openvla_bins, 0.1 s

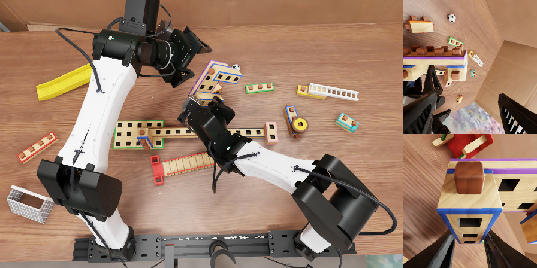R 35 -89 829, -2 -66 75, 49 -66 -57, 31. L -7 -175 681, 70 -5 71, 53 -63 -57, 75. Camera 872, -1 -34 -94

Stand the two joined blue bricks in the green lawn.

127 127 127 128 127 128 0 128 128 128 128 128 128 212
